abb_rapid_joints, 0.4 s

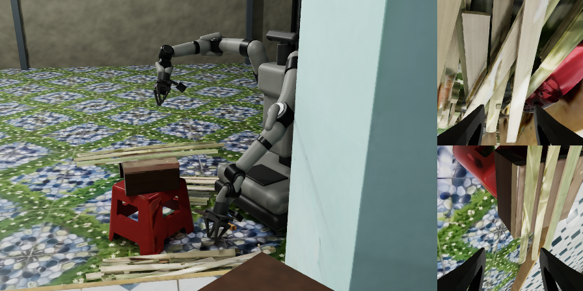R joints -63 81 -50 -94 -43 -60 -20, 445 -307 537, 38 38 -84, 17 87 47, 47. L joints -48 21 -78 -41 -86 -20 -18, 524 258 150, 41 12 -91, -8 99 10, 44. Camera 1286 1455 1032, -52 -78 -34, -84 55 0
T_ROB_R: MoveAbsJ [-63.2,81.1,-50.2,-94.0,-42.7,-60.2,-20.2], vmax, fine, tool0;
T_ROB_R: g_MoveTo 47.3;
T_ROB_L: MoveAbsJ [-48.1,21.3,-78.4,-41.1,-86.3,-20.5,-17.9], vmax, fine, tool0;
T_ROB_L: g_MoveTo 43.9;

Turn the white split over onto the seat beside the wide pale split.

T_ROB_R: g_MoveTo 47.7;
T_ROB_L: MoveAbsJ [-39.3,21.0,-80.3,-32.7,-94.1,-16.6,-9.4], vmax, fine, tool0;
T_ROB_L: g_MoveTo 44.5;
